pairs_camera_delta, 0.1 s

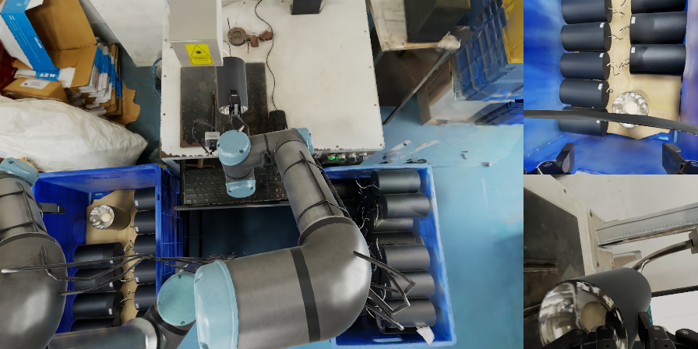R -87 -236 930, -10 -88 46, 12 -47 -87, 27. L -643 116 933, 26 16 95, -96 17 23, 87. Camera 1004, 0 -21 -98

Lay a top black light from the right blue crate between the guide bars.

R: position x=-35 y=+47 z=+14 rotation rx=-3.1 ry=+6.4 rz=+0.8 grip=-27 | L: position x=+0 y=+0 z=+0 grip=+1
